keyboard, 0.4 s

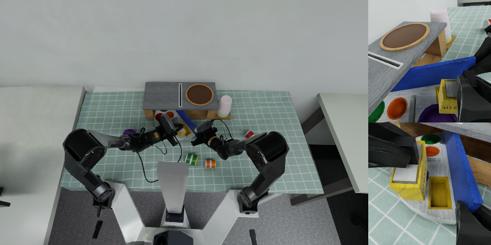R 76 846 469, -48 55 69, 82 0 57, 8. L -8 789 457, 75 38 55, 50 22 -84, 11. Camera 914, 1 85 52, 100 -2 0

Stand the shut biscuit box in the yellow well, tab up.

R> x5 L> d8 f10 w14 k1 q1 l7 x11
